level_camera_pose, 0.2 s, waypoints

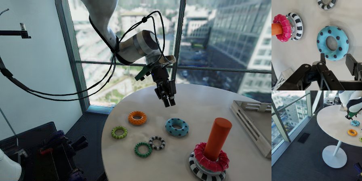R 149 335 499, 28 76 -58, -32 64 69, 42. Camera 432, 0 47 88, 100 0 0
R537584375528576442468564569042

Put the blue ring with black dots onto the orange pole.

R536587378525577441469564570041
